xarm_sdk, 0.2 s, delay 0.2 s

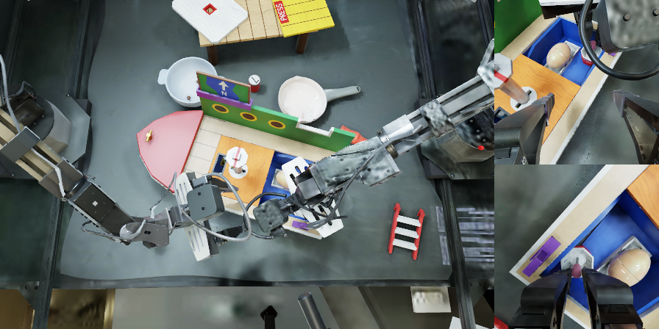R -163 -108 58, -1 0 -100, 89 46 -1, 10. L -178 31 115, 26 -81 -53, -95 -31 0, 62. Camera -313 20 825, 30 -1 -95, 0 -100 1
right.set_servo_cartesian([-163.4, -107.8, 58.4, -179.5, 0.0, 117.3])
right.set_gripper_position(131)
left.set_servo_cartesian([-178.4, 30.6, 114.5, 179.6, -57.8, -71.6])
left.set_gripper_position(839)

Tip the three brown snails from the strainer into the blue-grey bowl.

right.set_servo_cartesian([-163.2, -110.2, 55.3, -179.6, 0.0, 117.3])
right.set_gripper_position(0)
left.set_servo_cartesian([-178.1, 30.7, 114.3, 179.9, -57.9, -72.0])
left.set_gripper_position(848)
